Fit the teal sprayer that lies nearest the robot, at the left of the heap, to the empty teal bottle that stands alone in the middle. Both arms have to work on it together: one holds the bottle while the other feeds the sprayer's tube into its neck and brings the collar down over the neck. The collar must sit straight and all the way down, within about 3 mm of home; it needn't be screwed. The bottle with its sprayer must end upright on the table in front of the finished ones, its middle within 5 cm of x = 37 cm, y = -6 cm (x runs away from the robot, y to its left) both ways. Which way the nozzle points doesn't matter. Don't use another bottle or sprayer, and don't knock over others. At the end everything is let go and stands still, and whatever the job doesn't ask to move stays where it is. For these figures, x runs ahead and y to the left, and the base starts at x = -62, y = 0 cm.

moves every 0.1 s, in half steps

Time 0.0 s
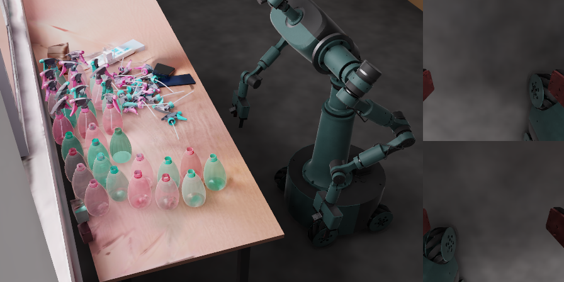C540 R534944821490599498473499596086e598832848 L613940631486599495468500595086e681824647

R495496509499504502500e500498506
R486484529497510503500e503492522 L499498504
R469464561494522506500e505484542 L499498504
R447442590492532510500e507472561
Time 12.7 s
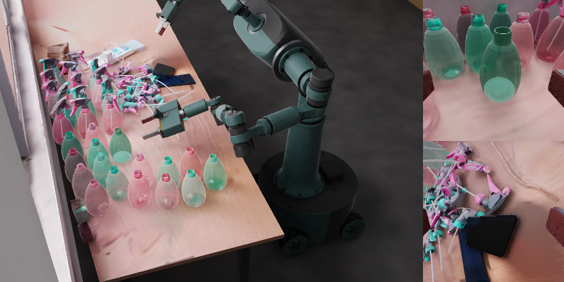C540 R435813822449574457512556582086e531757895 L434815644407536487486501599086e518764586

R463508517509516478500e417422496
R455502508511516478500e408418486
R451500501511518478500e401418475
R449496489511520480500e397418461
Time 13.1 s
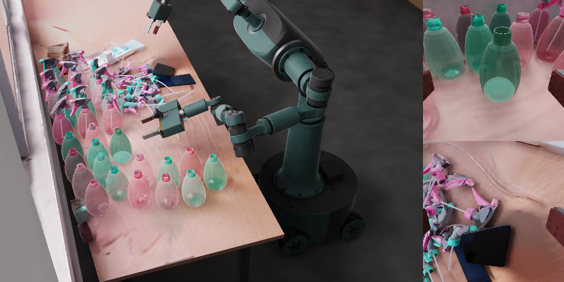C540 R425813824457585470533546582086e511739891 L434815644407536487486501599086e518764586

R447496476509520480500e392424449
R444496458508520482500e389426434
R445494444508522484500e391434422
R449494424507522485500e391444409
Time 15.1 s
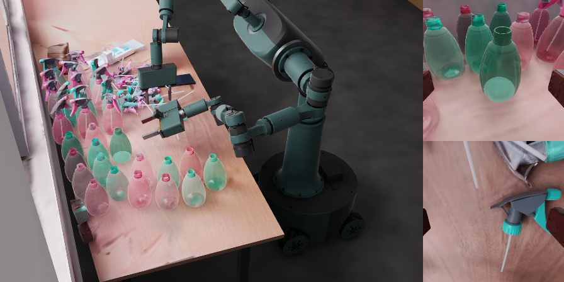C540 R446829706500599487593504536086e455727782 L434815644407536487486501599086e518765586

R559510450499506491500e513514456
R544508464498504493500e510510470
R525504481e506506483
R509500492e503502492
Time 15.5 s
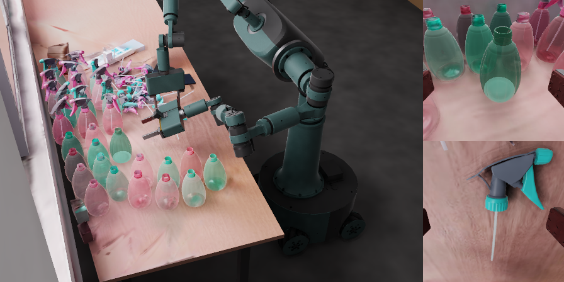C540 R454830700504599486594501533086e456729776 L434815644407536487486501599086e518765586

hold
hold
hold
hold
R501508498495502496488 L496508505499498508500
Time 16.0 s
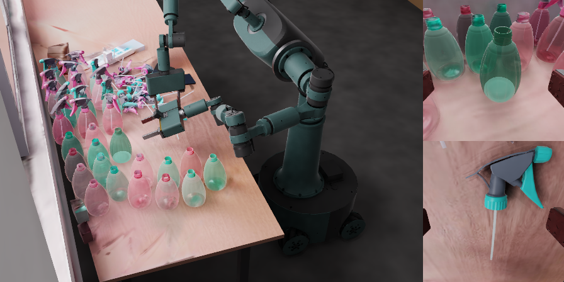C540 R454831699504599485594501533083e456729776 L434815644407534486486500599086e518766587

R503514497491502495488 L492518510497496516500
R503516497489500496495 L494524513496496520500
R501514496491500497500 L494520511497496516500
R501514498491502497486e499496508 L494520511497496514500
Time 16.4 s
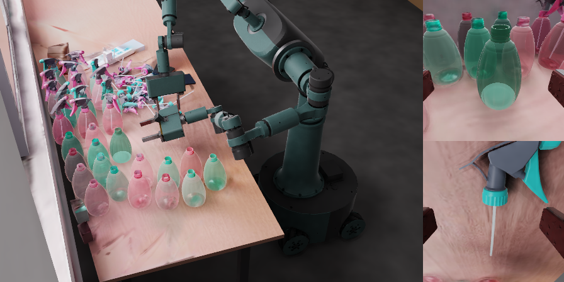C540 R455833698507597478595500533076e454731779 L433819646404524483482501598086e516773592

R503514497489500496487e499494508 L495520509497496516500
R503512497491500497495 L495520509496496513500
R501512498492502497500 L495518509498496512500
R501508498494500498500 L497512509499498510500
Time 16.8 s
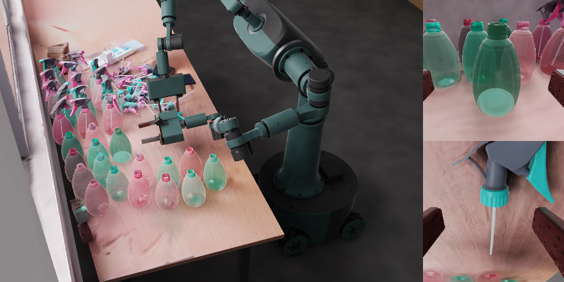C540 R455836697509595471595500532064e453731781 L431823648403512479479500598086e515780599

R501506498494500498486 L492508504
R503506499496500499486 L487506500
R502504501496500499494 L488504498499500502500
R500504500 L488504498
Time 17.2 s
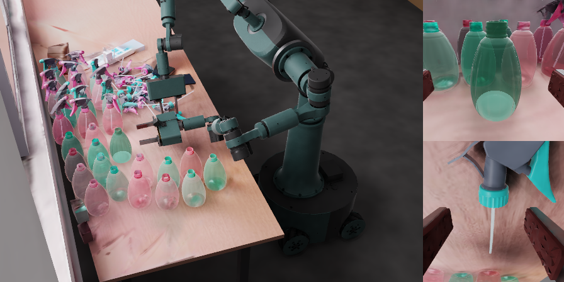C540 R456837697510594468595500532052e452732783 L429824647403510478478500598086e515781600

R500504500498500499500 L490504499
R501504498496500499500 L490504499499498502500
L492502499
R500504500 L494502500
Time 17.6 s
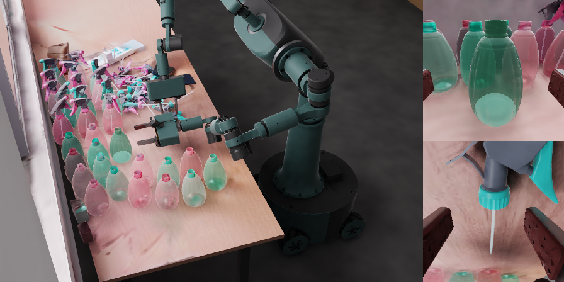C540 R456838697511593466595500532052e452733784 L427824647403508477477501597086e514782602

R500504500498500499500 L492502499
L494502500
R500502500 L496502501
R501502498498500499500 L494502500499500502500
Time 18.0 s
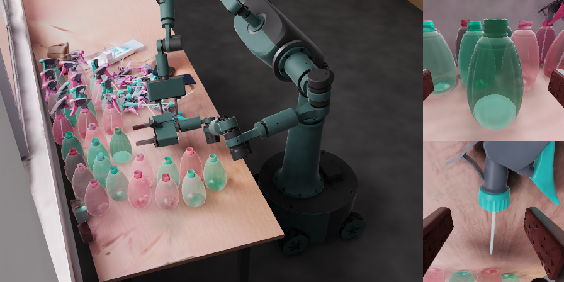C540 R456838697511593465595500531052e451733784 L425825647403508477477501597086e514782602

L494502498
R500502500 L496502499
R503502499498500499500 L496500501
R501502498 L496500501
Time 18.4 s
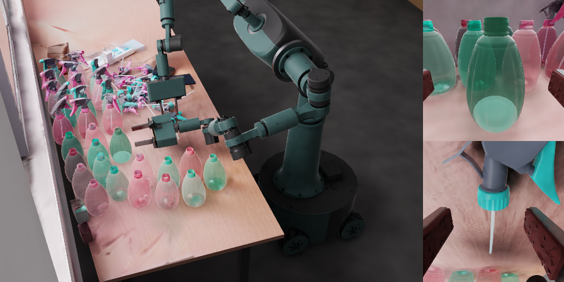C540 R456839696512593464595500532052e451734784 L424825647403508477477501597086e514782603

L496502501
R500502500498500499500 L496502499
L496502499
R500502500498500499500 L496502501501500503500
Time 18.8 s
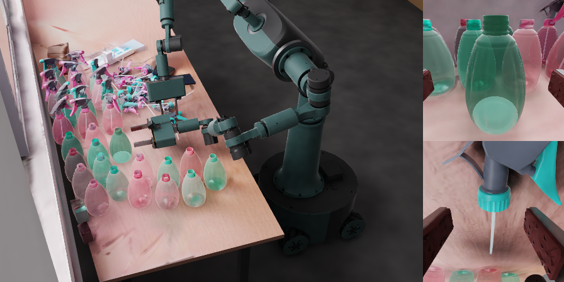C540 R456839696512592464595500531052e451734785 L423826646403507477477500597086e514783603

L496500501
R500502500498500499500 L496500501
hold
hold
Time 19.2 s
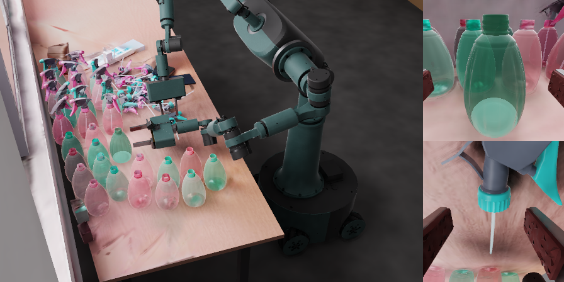C540 R456839696512592463595500531052e451735785 L423826646403507477477500597086e514783603

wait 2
R501508498 L490502499
R501514498 L479504495
R503514499 L479504495
R501512498 L480502496
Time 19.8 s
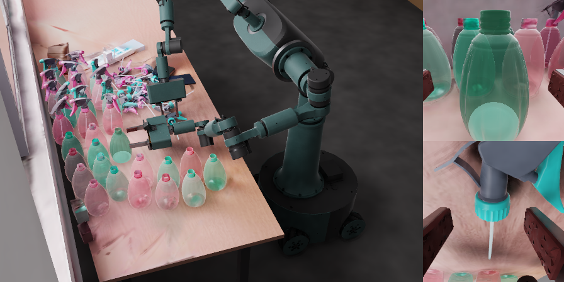C540 R456842697512592463595500532052e450736785 L419826646403507477477500597086e514783604

R501510498 L482502498
R500510500 L484502499
R500508500 L488500498
R500508500 L489500496
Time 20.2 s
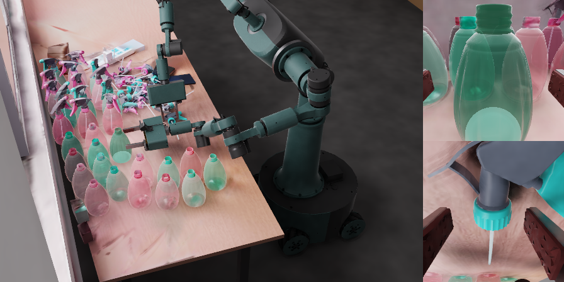C540 R456844696512592463595500532052e450737784 L416827645403507477477500597086e514783605

R503506499 L488502498
R503506499 L490502499
R501506498 L490502499
R500506500 L491500497
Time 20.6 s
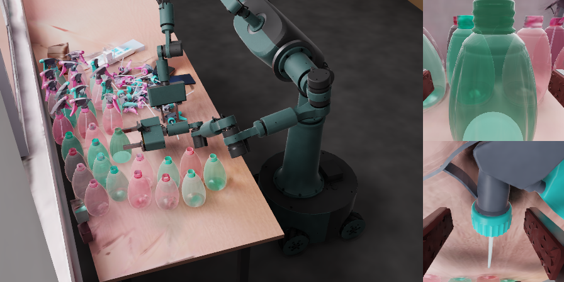C540 R456845696512592463595500532052e450738783 L413827645403507477477500597086e513783606

R500504500 L492500497
R501504498 L492502499
R501504498 L494502500
R500504500 L496500501
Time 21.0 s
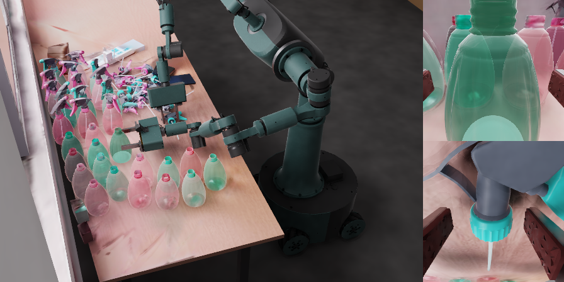C540 R456846696513592463595500532052e450738783 L412827644403506477477500597086e513783607

L494500498
R501502498 L494500498
R501502498 L496500499
R500504500 L496500501
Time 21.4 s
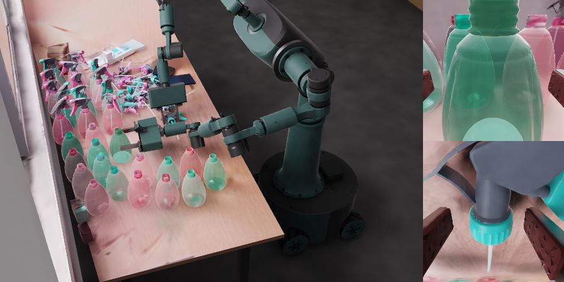C540 R457847696513592463595500532052e450739783 L411827644403506477477500597086e513783607

L496500501
R500502500 L496500499
R501502498 L494500498
R501504498 L494502498
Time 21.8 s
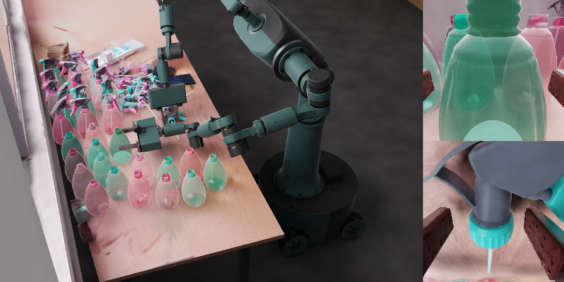C540 R457847696513592463595500532052e450739783 L410827644403506477477500597086e513783607

L496502499
R500502500 L496500501
R500502500 L496500501
hold
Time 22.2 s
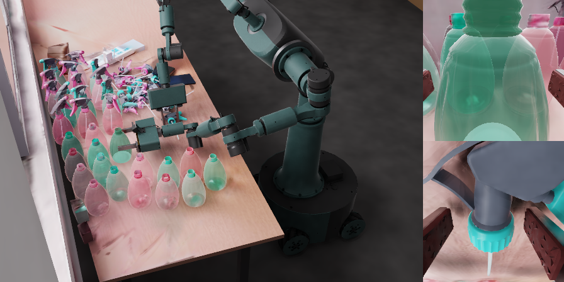C540 R457848696513592463595500532052e450739782 L409828644403506477477500597086e513783608

hold
hold
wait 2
R500500500500502500460 L500500500500502500460
R500500500500502500460 L500500500500502500460
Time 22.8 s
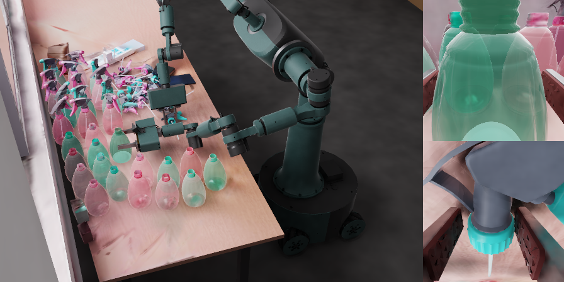C540 R457848696512592463595500531034e450740782 L409828644403507478478500598071e513783608

R500502500500500500464 L500500500498500499460
R500500500500500500470 L500500500500500500460
R500500500500500500470 L500498500500500500460
R500500500500500500470 L500500500500500500460
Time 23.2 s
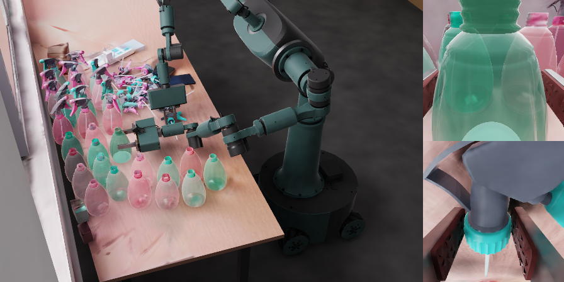C540 R457848696512592463595500531031e450739782 L409828644403507478478500598070e513783608

R500488500501496504490 L500496500
R497476501501492509490 L499492502
R497472501503492509490 L499490502
R500472500503492509490 L500488500
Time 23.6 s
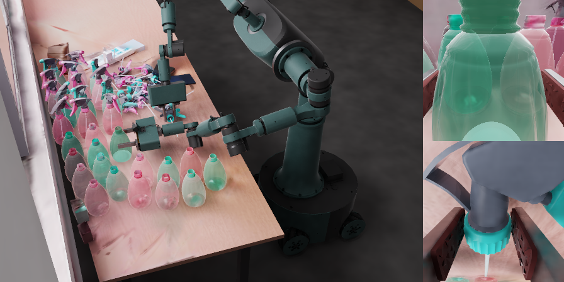C540 R456843696509593464593505535031e452735781 L409827645403507478478500598070e513782608

R500472500503492509490 L500488500
R497478501501494509490 L500492500
R495480503503490511490 L502494507500504500490
R494476506505486516490 L504496512500508500490
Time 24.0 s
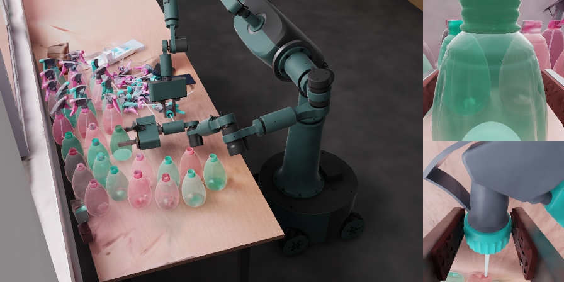C540 R455838696503594467590512542031e455729780 L410825646402507480480500598070e513781607

R494474506506486519490 L504496512500506500490
R494484504503492509490 L502498507
R494484504503490511490 L503500511500504500490
R494476506504486518490 L505500516499508502490
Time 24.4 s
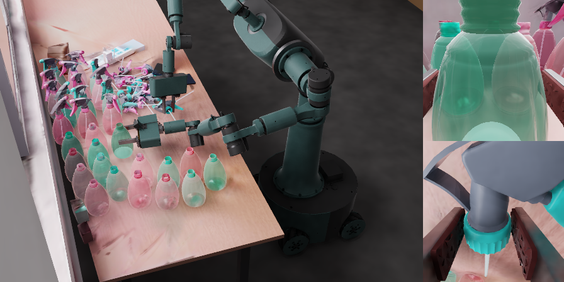C540 R454834698495595470584520551031e459722778 L410825648402507484484500599070e513781606

R491476508506486519490 L506498515499508502490
R491476508507484517490 L506498515500506500490
R493476508506484519490 L505500516500508500490
R494476506504486518490 L505500516500508500490
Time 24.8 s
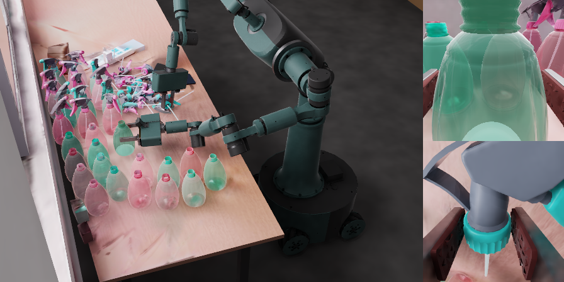C540 R453829699486595473575528560031e464716777 L411825652401506489489500599070e513780605

R492476506504484518490 L506498515500506500490
R489476507506484519490 L505498516500508500490
R492476506505486516490 L504500514500508500490
R494476506504484518490 L506500515500506500490
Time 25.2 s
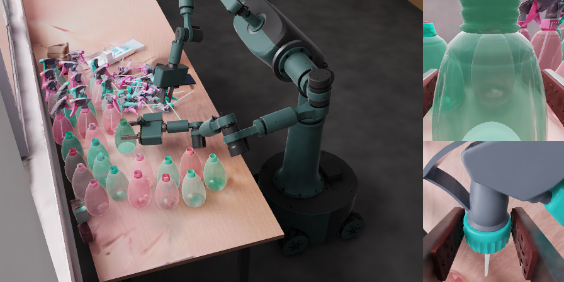C540 R451824701475593475561536570031e470709775 L413825655400506495495500600070e513780604

R491474508506484521490 L507498517500508500490
R492478506507486517490 L505500516500508500490
R492478506506484519490 L504500514500506500490
R491474508506482521490 L505498516500508500490
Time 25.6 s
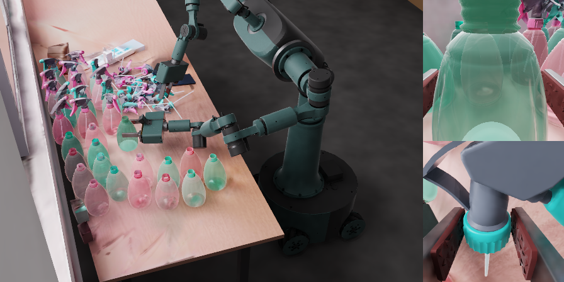C540 R449819702464590475546540579031e477703773 L414825659400506501501500600070e513779603

R492478506505486516490 L506498515500506500490
R492478506504486518490 L506500515500506500490
R492476506506482521490 L506500519500508500490
R492480504505486516490 L504498514500506500490
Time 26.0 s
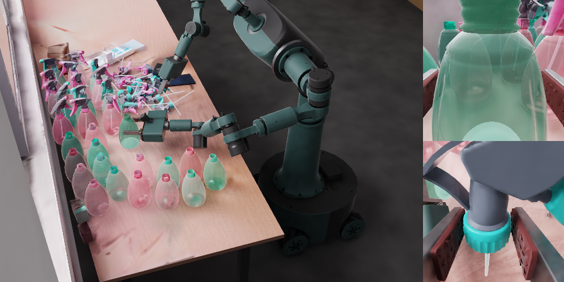C540 R447814703455585474531542585031e485698772 L415825663400507507507500600070e513778603

R492480506504486518490 L504498514500508500490
R492476506508482522490 L506500519500510500490
R492480504507486517490 L506500515500506500490
R492480504504486518490 L506498515500506500490
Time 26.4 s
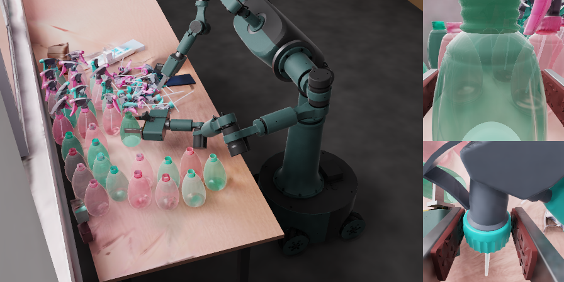C540 R446809704447580472515542590031e491695771 L417825666401507512513501599070e513778602

R490476505505480523490 L506498519500508500490
R492482504505486516490 L504500514500506500490
R492482504505486516490 L504500514502508501490
R491476503507480523490 L508500522502510501490
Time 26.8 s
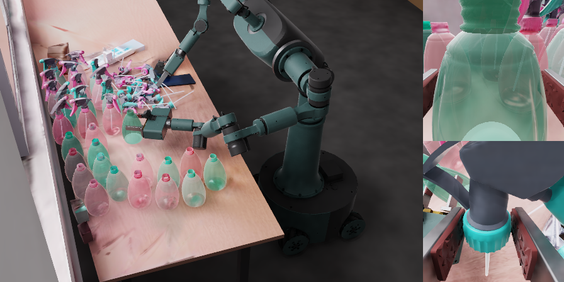C540 R444805705439572467496538592031e494693771 L418825670402506519519500598070e513777602

R493484502505488516490 L506498515
R493484502505486516490 L504498514500506500490
R490476505507480523490 L506500521500510500490
R495484503506486515490 L504500512500506500490
